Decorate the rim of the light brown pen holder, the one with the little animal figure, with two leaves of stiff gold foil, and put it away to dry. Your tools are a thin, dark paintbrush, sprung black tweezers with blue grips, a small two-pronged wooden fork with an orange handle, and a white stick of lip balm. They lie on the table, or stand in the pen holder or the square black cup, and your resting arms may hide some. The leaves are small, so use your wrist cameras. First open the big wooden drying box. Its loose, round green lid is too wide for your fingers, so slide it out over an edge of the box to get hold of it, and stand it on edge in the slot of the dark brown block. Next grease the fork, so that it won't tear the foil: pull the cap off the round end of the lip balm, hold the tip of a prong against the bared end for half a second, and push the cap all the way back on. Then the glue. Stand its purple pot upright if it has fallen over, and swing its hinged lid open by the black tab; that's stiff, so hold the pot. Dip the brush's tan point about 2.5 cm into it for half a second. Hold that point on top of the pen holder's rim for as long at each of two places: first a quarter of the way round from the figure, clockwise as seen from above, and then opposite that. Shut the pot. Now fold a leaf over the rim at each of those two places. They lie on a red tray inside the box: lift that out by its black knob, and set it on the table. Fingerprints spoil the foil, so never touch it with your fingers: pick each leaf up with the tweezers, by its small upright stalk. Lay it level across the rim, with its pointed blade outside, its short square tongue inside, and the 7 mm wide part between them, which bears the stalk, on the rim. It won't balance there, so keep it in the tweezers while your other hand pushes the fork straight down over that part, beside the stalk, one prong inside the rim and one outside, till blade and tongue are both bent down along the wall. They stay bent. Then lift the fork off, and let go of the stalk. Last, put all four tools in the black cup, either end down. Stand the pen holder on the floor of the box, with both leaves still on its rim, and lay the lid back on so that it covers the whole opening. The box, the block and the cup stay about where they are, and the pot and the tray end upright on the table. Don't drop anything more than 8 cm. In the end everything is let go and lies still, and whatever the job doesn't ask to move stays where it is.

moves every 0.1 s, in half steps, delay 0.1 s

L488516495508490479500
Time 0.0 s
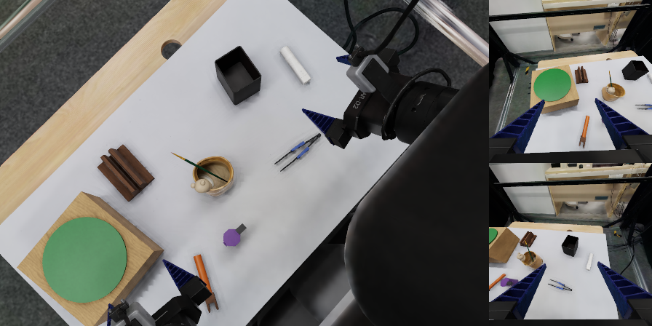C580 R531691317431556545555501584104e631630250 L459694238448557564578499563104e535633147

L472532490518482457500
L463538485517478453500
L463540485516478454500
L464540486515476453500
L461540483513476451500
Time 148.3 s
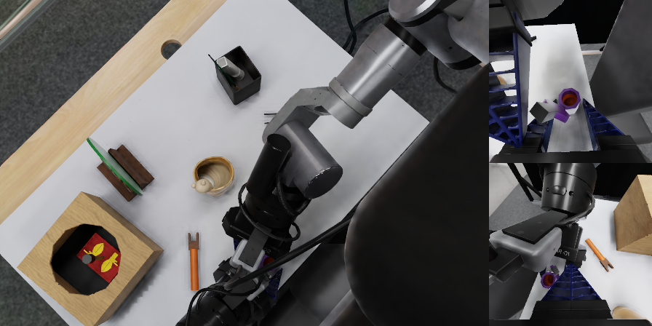C580 R497729242468571437411499545000e561639320 L514745246561554559570500428054e469647172

L497502500498500501460
L497502500498500501460
L499500498501502502460
L497500497501502502468
L497500497500500500468
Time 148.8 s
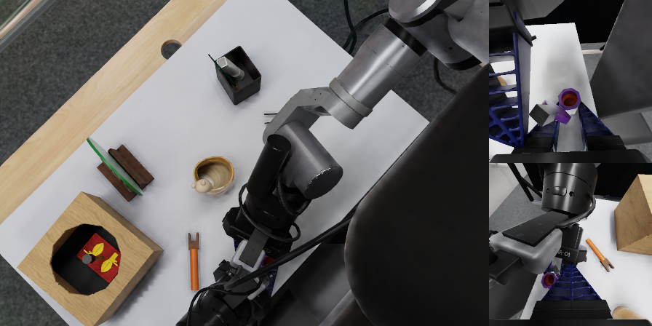C580 R498730242468571437411499545000e561639320 L514745246560554558569500428033e469647173

L499502498500500500468
hold
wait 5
R508492501
R516486500
R521484500
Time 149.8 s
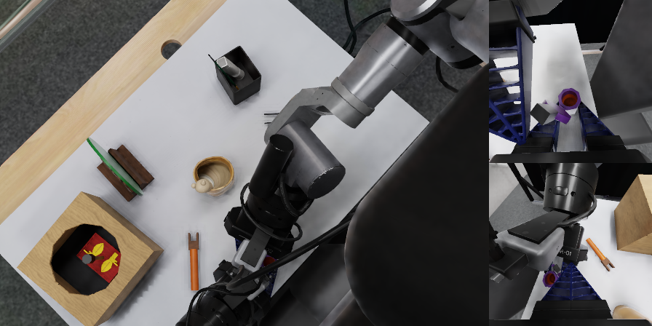C580 R499729242468571437411500545000e562639321 L514745246561554559569500428033e470647173

R520482499
R521484497
R523486496
R524490495
R523492496
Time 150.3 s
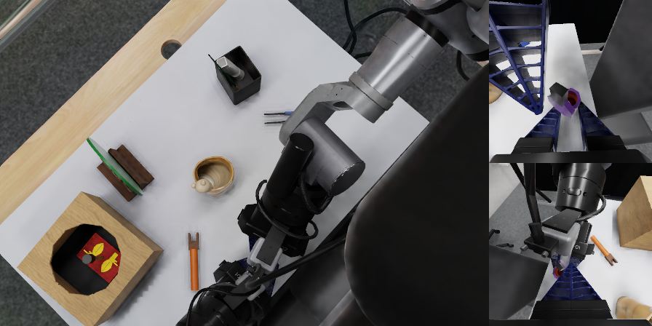C580 R505726243468571437411499545000e568638323 L514745246561554558569500428033e470647172

R521498500
R520500501
R520500501
R517502501
R517504501
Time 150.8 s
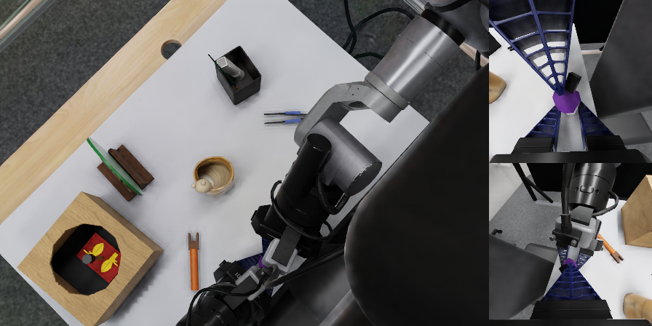C580 R510726242468571437411500545000e573638324 L514745246561554558569500428033e470647172

R518506503
R521510503
R518512503
R518514503
R518518505
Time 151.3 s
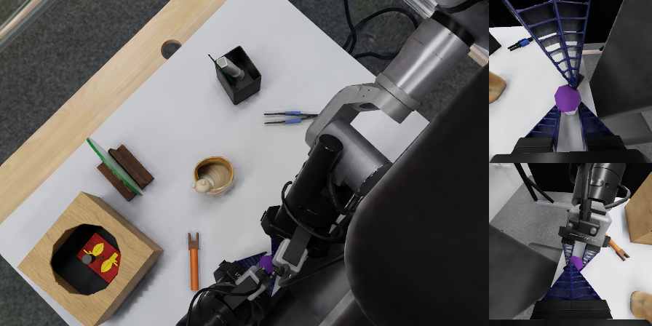C580 R514727242468570437411500545000e576639324 L514745246561554558569500428033e470647172

R512514505
R510512505
R508512506
R510514505
R507510505
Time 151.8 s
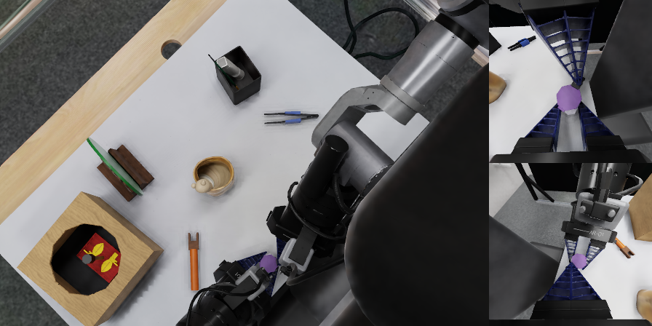C580 R516730242468570437411500545000e577639323 L514745246561554558569500428033e470647172

R505510503
R505512503
R507512502
R505510503
R505508503
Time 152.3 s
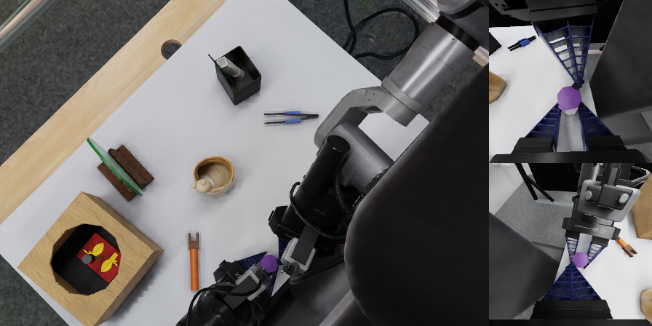C580 R517732242467570437411499545000e577640323 L514745246561554558569500428033e470647172

R507508505
R507508505
R507508505
R508508506
R508508506
R508508506
R508508506
R506498510
R506488513
R511468530 L499500498498500501522
R511452543 L499500498498500501522
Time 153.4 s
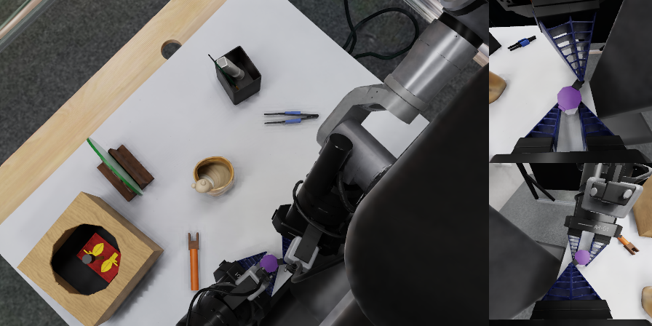C580 R519731244469571437411501545000e578638324 L514745246560554558569500428034e469647172

R494468548501518483524 L502498499500502500518
R475488541501534465524 L510494502
R462492541502540463517 L495482488
R462494541505542464500 L480470475
R462494541507542465500 L474464467
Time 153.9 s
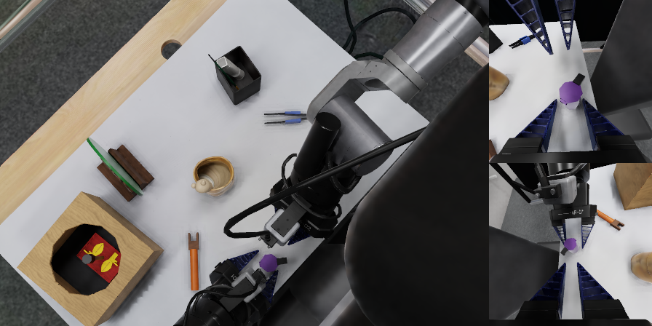C580 R518726255473579445427521565024e578634328 L511745243559556558569501428053e468645171

R462494544506542468500 L479462470
R463496546508546469500 L491474484
R463496546508548469500 L505488496
R463494546509546471500 L513492502
R461494547510548472500e471512482 L510494502
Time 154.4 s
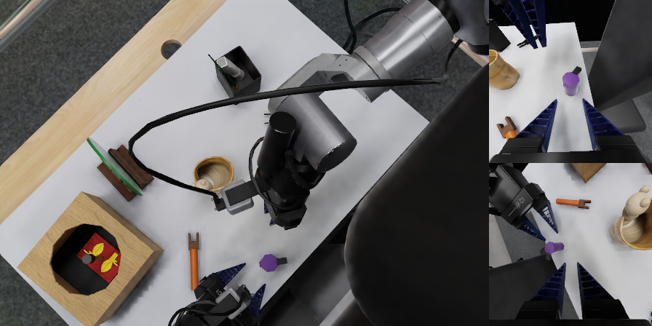C580 R511726265481589459470534589024e571636325 L506740238559556558570501428053e464640166

R464494544510550475500e472514480 L510492502
R466496543511552477500 L510492502
R466498546513550478500 L510494502
R463496546514550480500 L508494501
R466496549514552480500 L508494501
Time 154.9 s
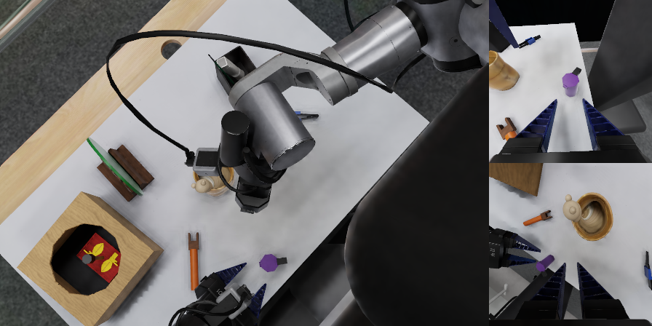C580 R504726275489596476522526594024e563639321 L506740239560556558569501428053e464640166

R464494547514554483500 L508494501
R464494547517554486500 L508494501
R466494546518552487500 L508496501
R467494545518554487500e465506472 L506496500
R467494545519554489500e465504469 L504498499
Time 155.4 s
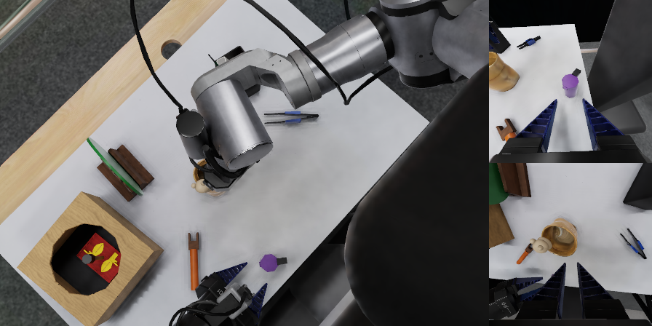C580 R497726284496600491564509577024e554639317 L507739239560555558569500428053e464640166

R480496526510532494500 L504498499
R491496514503508500500 L503498500
R495496507
R495496507
R495498504
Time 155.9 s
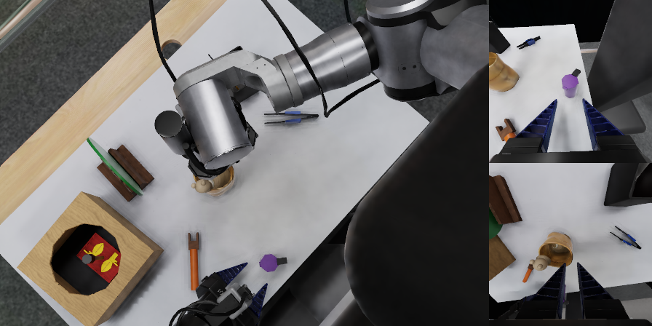C580 R494725290500600500580500560024e550639313 L507739239560555558569500428053e464640166

R495498504
R495496504
R495496504
R495498504
R495498504
R495496504
R495496504
R495496504
R495496504
R495496504
R498498504
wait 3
R501514502502502499500
R504530502502506499500
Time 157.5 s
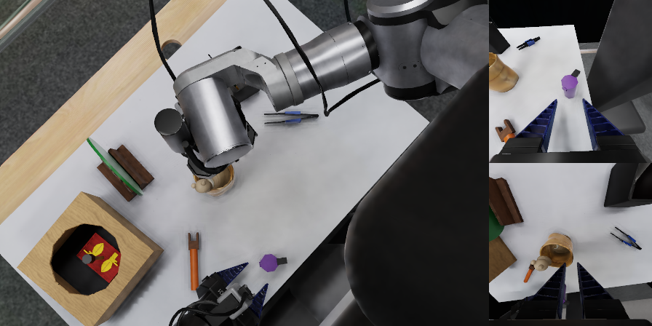C580 R493725290500600500580500560024e550640313 L507739239560555558569500428053e464640166

R506540498
R507538499
R506526498
R504520499
R503520497
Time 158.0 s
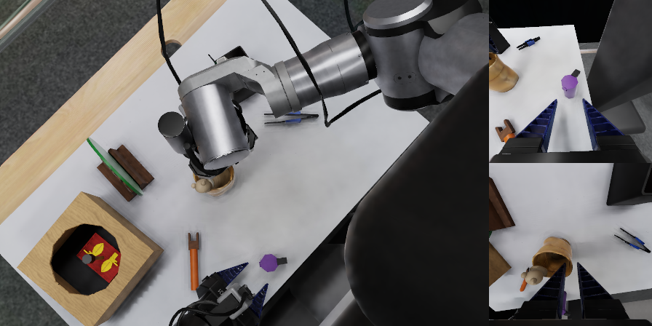C580 R493732291500600500582500557024e549641310 L507739239560555558569500428053e464640166

R503514497
R505506496
R503502497500498500476
R503502497500498500476
R504504499500500500489
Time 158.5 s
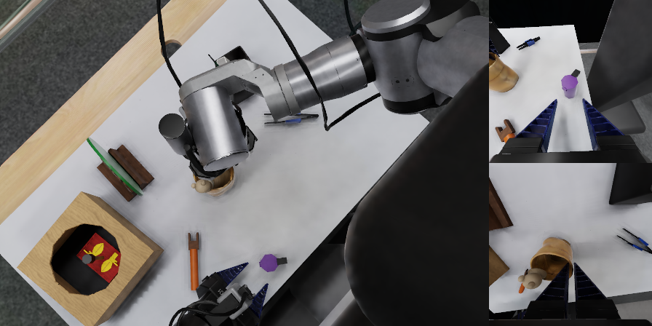C580 R493734290500600500582500558012e549642309 L507739239560555558569500428053e464640166

R504504499500500500495
R504504499500500500495
R504504499500500500495
R504504499
R504504499
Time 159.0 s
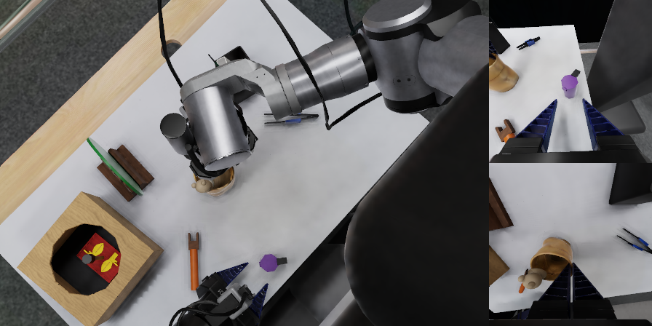C580 R493734290500600500582500557006e550642310 L507739239560555558569500428053e464640166

R504488499
R504472499
R499478498
R493488498
R496496498
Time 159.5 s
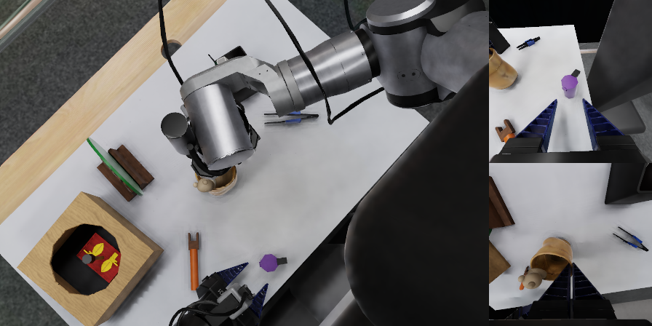C580 R494731290500600500582500558006e550641311 L507739239560555558569500428053e464640166

R496496498
R496496498
R497498500
R497498500
R496496498
R496496498
R496498498
R496498498
R496496498
R496496498
R496496498
R496496498
R496496498
R497498500
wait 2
R504500502500474500495
R508500503500448500495
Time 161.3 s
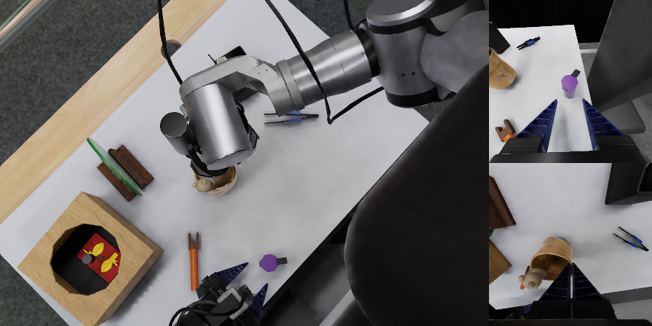C580 R494731290500600500582500558006e550641311 L507739239560555558569500428053e464640166

R512502505502440499495
R512502505502440499495
R512502505500440500495
R514502504500440500495
R514502504500440500495
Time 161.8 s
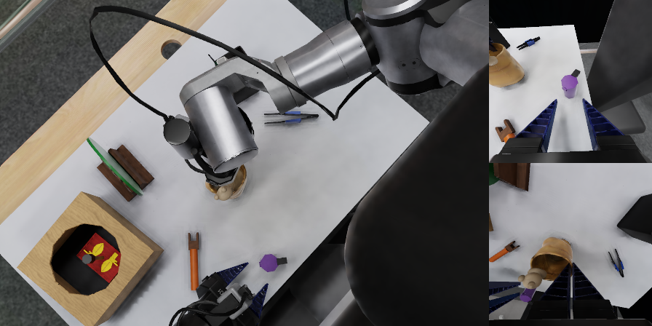C580 R496730291500600500536500593006e549638314 L507739239560555558569500428053e464640166

R514502504500440500495
R515502505503440500495
R514502504503440500495
R514502504500440500495
R515502505500440500495e508498509
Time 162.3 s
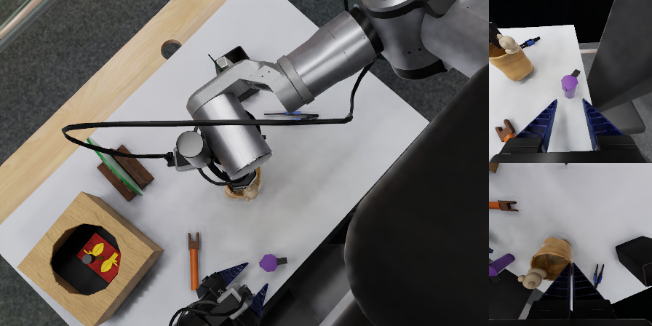C580 R499730292500600500481500598006e549635318 L507739239560555558569500428053e464640166

R515502505502440499495e509498508
R517504501500440497495
R515504505502440499495
R515502505500442500495
R515502505500440500495
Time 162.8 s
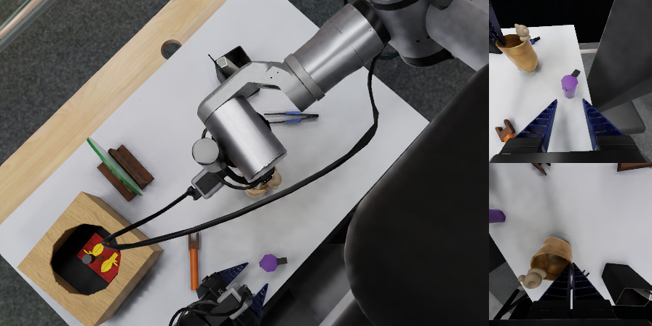C580 R502730293500600500431500572006e550633320 L507739239560555558569500428053e464640166

R515502505500440500495
R517502504502440499495
R517502504502440499495
R515502505500440500495e513492512
R515502508500440500495e515494514
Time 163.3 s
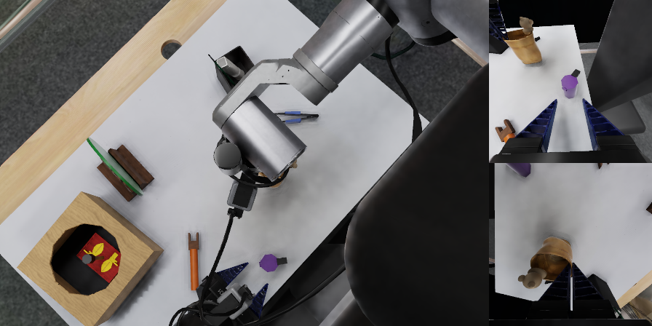C580 R505730293500600500404500529006e551629324 L507739239560555558569500428053e464640166

R513510502500468500495
R506516500502492499495
R506516500
R507516499
R506516500
